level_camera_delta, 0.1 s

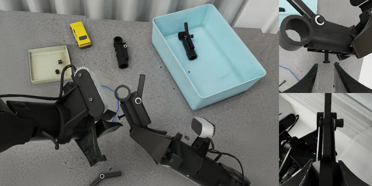R 52 476 192, -89 -25 39, 2 83 56, 30. L -8 462 207, 70 64 32, 42 0 -91, 17. Camera 714, 9 86 51, 99 -11 0

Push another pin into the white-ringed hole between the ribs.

R500500500500500500470 L498501499499500501499
